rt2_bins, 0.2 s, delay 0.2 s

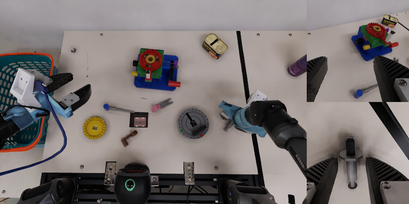R 235 -312 18, 10 -7 -99, -62 -78 -1, 42. L 313 201 194, 70 -56 -45, -53 -82 19, 69. Camera 109 -27 685, 29 1 -96, 1 -100 -1

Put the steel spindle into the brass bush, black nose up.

0 128 128 128 128 127 128 139 128 128 128 128 128 128 66
